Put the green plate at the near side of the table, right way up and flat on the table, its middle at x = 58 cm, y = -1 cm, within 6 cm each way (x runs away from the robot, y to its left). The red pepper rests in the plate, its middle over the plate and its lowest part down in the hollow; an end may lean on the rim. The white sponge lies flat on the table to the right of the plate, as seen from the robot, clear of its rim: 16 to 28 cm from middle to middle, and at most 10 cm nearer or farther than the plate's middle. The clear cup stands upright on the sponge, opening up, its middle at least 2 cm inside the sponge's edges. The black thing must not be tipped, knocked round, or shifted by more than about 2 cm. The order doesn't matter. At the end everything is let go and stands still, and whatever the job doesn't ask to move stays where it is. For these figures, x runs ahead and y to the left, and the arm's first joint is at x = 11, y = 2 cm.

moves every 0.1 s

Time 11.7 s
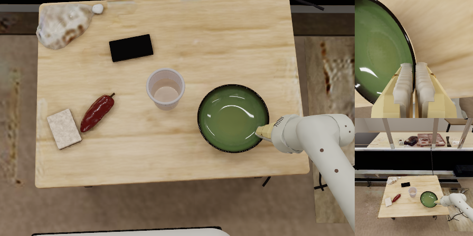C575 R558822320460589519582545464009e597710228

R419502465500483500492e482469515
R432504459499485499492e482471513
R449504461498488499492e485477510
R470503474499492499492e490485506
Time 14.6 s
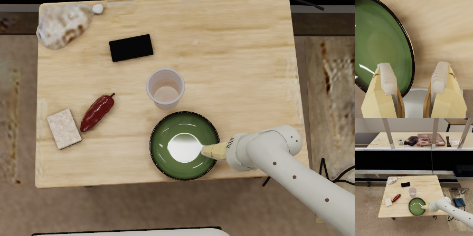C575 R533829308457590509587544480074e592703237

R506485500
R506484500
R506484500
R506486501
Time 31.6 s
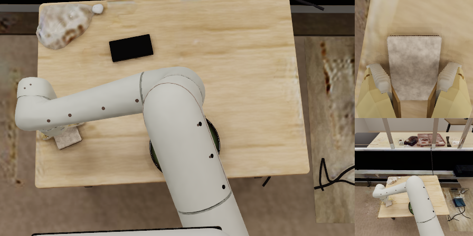C575 R423837330498600499591502541101e504723318

R501503499499500500460
R500501500499500500460
R500500500500500500460
R501500499500500500460
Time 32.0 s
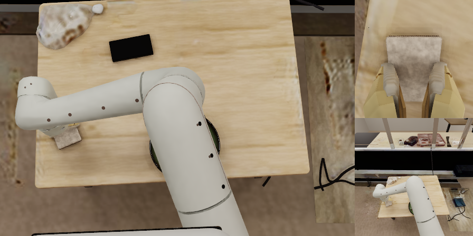C575 R423837330498600499591502541064e504724318

R501501498500500500460
R501501499500500500460
R500501499500500500460
R500495499
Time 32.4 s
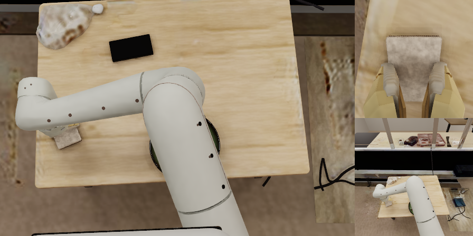C575 R423837330498600499591502541064e505723318

R501489499
R500483501
R499481502
R499481502
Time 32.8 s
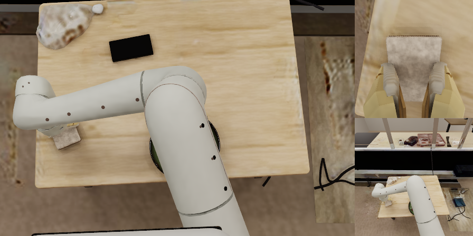C575 R424832329499600499591502541064e505721317

R499487502
R499494503
R500497502
R500497502
R500497502
R499497502
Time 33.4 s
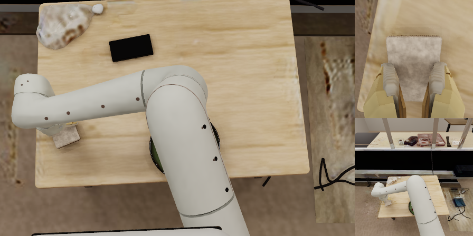C575 R424830330498600499591502541064e506720317

R499498501
hold
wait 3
R508495503e507496498
R531482510e528483490
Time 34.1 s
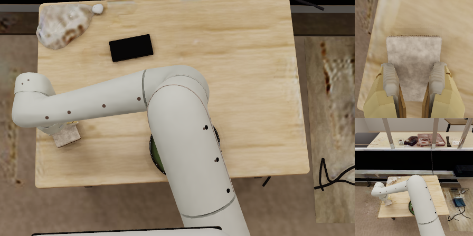C575 R426828330498600499591502542064e510717315

R561466518499500501490e555467478
R587453521e575454462
R607447517e584446445
R615445506e583444430
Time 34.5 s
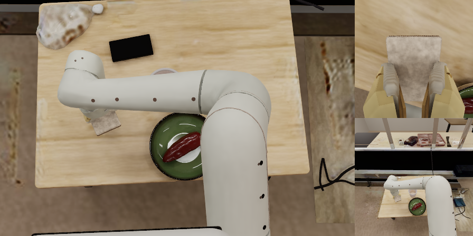C575 R460810335497600497590504543064e535701300

R612448494e573446421
R599456485502502499490e556453422
R577466483502502499490e538464433
R548479487e521478456
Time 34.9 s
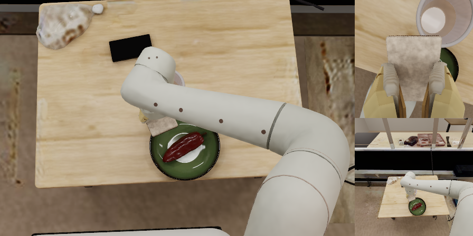C575 R495794330498600498591503542064e556684274

R520491494e508491481
R504498499
hold
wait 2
R508506501e504503500
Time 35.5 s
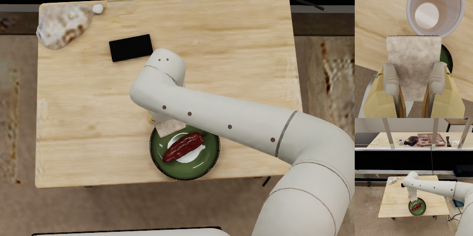C575 R498793329498600499591502542064e559683269

R534519505e518512495
R569536506e537524487
R596551499e552535476
R610560487499503500490e559542464
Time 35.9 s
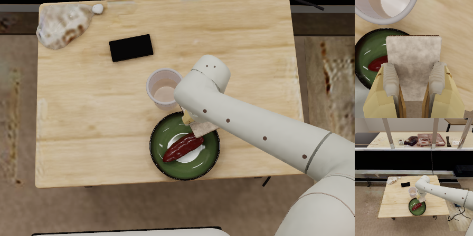C575 R526808331499600500590501544064e572692262

R611562474499504500490e559545455
R601558465499503500490e552543450
R579547463e540536454
R548530473e525524468
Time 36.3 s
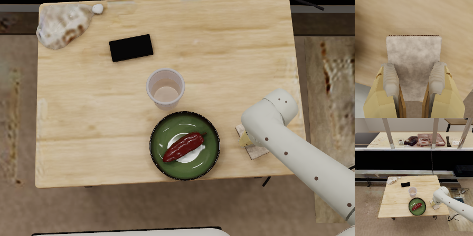C575 R562828319499600499591501543064e590706246

R520513487e510511485
R504504498
hold
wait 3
R499506500
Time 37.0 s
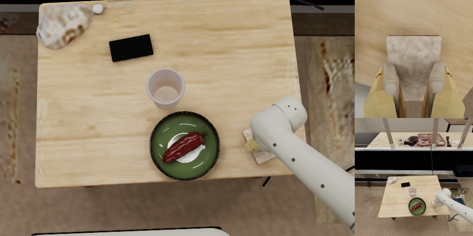C575 R565830317499600499591502542064e593709243

R499512500
R499515499
R500512498
R500510498
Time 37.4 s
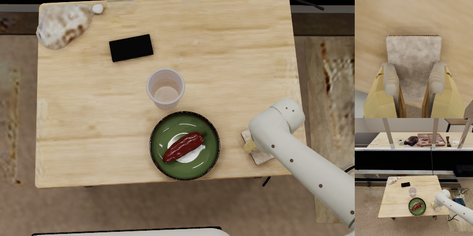C575 R565834318499600499591502542064e594712245

R500510499
R500507499
R500503499500501500529
R501501499500501500529
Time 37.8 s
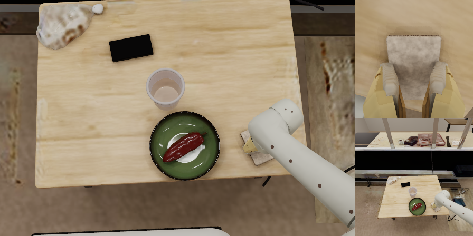C575 R564836318499600499591502541076e594713245

R501501499500500500524
R501501499500500500506
R501501498
hold
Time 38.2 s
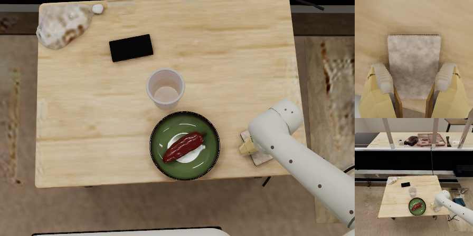C575 R564837317498600499591502541091e594713245

hold
R500494500
R500488500
R500483500
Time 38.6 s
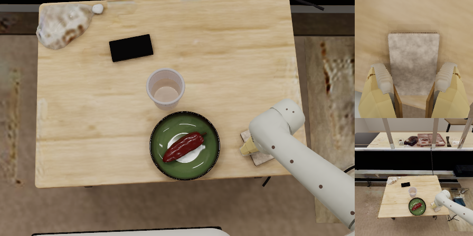C575 R565834317498600499591502541091e594711244

R500483501
R499483501
R499484501
R500489501
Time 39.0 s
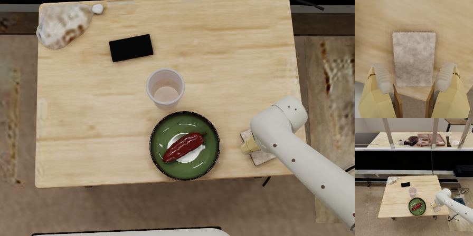C575 R565829317499600499591502541091e593708242

R500495501
R499498501
R499498501
R499498501
hold
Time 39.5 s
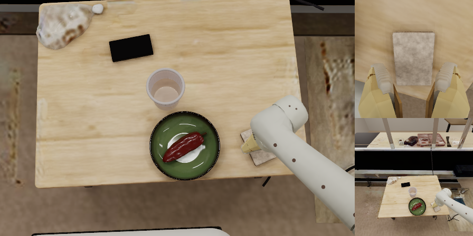C575 R565828317499600499591502541091e592708242

hold
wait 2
R495496507e498500507
R480486527499502501500e491498524
R458473551499504502500e480496546
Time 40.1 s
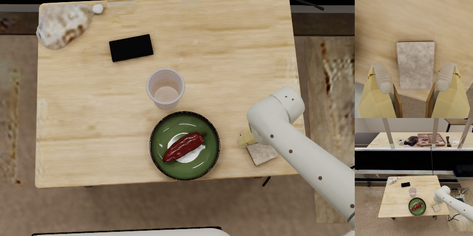C575 R560824324497600498592503538091e589707249

R435461568500505503500e469493561
R417453572500505505500e459492567
R406450567499503505500e453492566
R407452554499502505500e452493558
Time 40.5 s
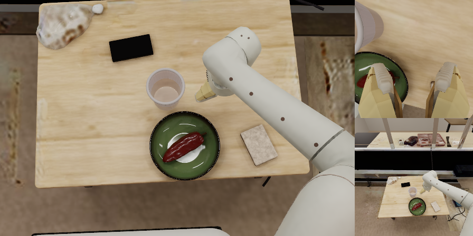C575 R528805350491600497595510531091e575704272

R419460537499501505500e458495545
R447474521499500503500e472496527
R476490509e487499512
R495499503
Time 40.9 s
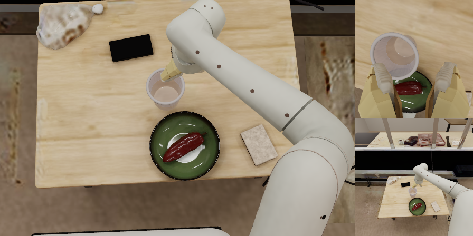C575 R509796357487599496594514531091e565703282

hold
hold
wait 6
R499506499500500500460
R499512499500501500460
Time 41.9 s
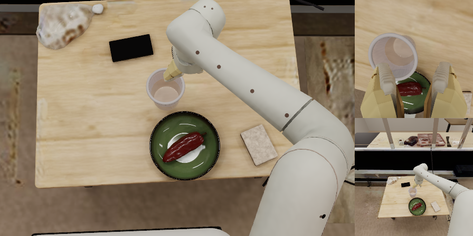C575 R510798357487599496594514530069e565704283

R499515499500500500472
R499515499500500500491
R498516499
R499510499e497498503
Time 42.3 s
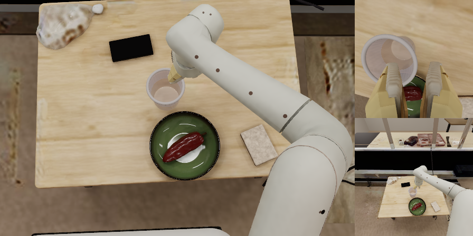C575 R509804357487599496595514529051e565706284

R499510499e496497503
R499510500
R498514499
R498516499
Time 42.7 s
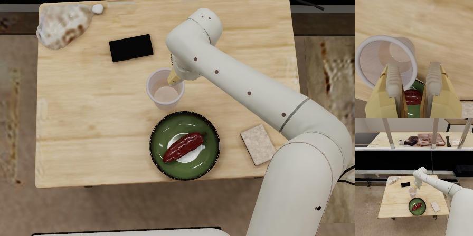C575 R509808357487599496595514529051e565706285

R498516499
R499510499
R499510499
R498512499
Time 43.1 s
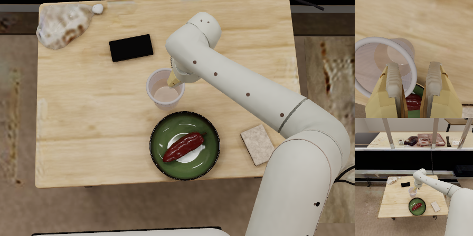C575 R509813357487599496595514529051e565708287

R498509499499500500460
R499503499499500500460
R499500500500500500463
R500500499500500500482
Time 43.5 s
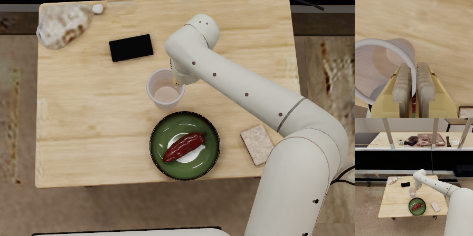C575 R509815357487599495595513529013e564709287

R500500499500500500488
R499500499500500500488
R500500500500500500488
R500494500
R500488500
R500484501
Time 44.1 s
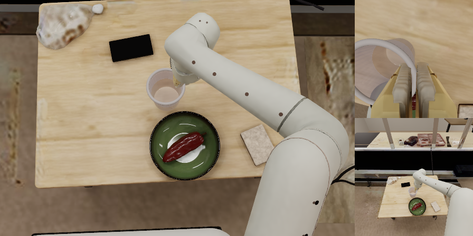C575 R509812356488599495595513529013e564708287

R499483501
R500482501
R500486501
R500486501
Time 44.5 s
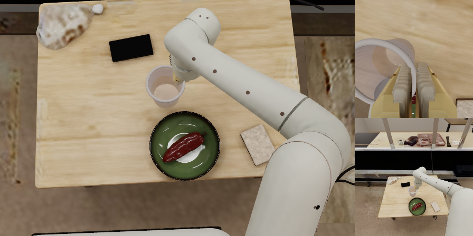C575 R509807357488599495595513529013e564705285

R500485500
R500482501
R500482501
R500482501
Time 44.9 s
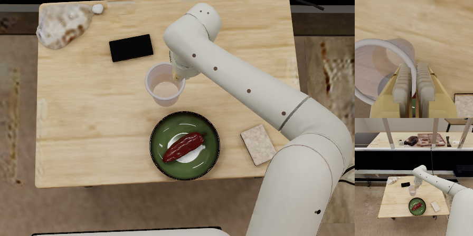C575 R509801356488599495595513529013e564703284

R500486501
R500492501
R500497501e498494499
Re498494499
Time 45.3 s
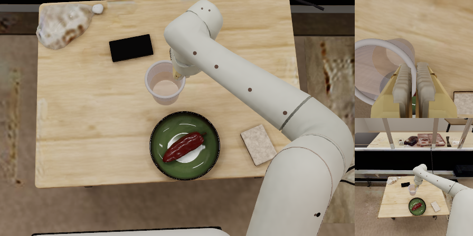C575 R509799357487599495595514529013e563701283

hold
hold
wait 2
R508499498e505499494
R532500490500504501490e517497480
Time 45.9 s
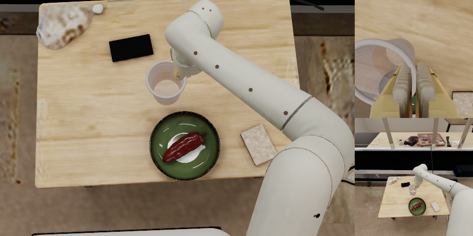C575 R511798356487599495595514529013e565700280

R564500479500509500490e533495460
R591500466500513500490e543493441
R602499453500515500490e545491427
R604499442500516500490e541491418
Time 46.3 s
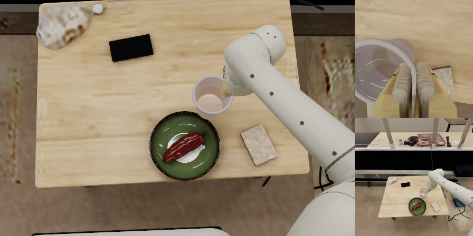C575 R545799341486599497598514513013e579698259

R595499436500515500490e532491416
R581499436500514500490e523492422
R560499446501512500490e514493436
R536499464501508500490e507496459
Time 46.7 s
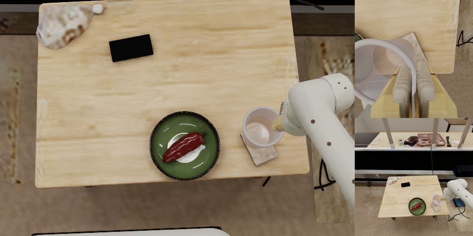C575 R573798319486599500599514497013e588695232

R515499484500503500490e502498482
R503499496
hold
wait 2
R500506499
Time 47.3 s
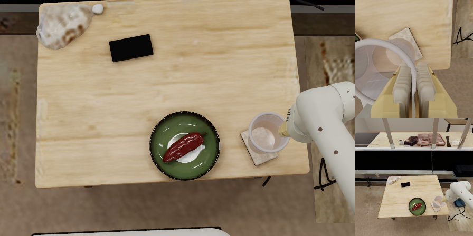C575 R575798317486599501599514495013e589695229

R501512499
R501517499
R501517499
R500517500
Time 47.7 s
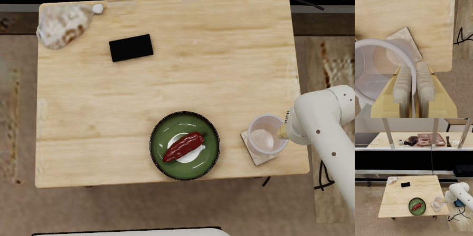C575 R575804316486599501599514496013e590697230

R500517500
R500517499
R501513499
R501511499
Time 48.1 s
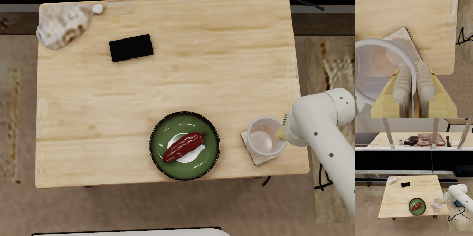C575 R575809316486599501599514496013e591699231

R500511500
R500508500499500500528
R500504500499500500528
R500502500500501500522
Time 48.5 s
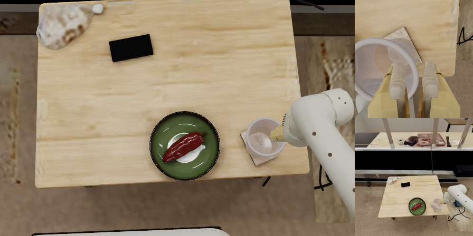C575 R575811316486599500599514495037e591700232

hold
hold
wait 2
R502494499
R502488499
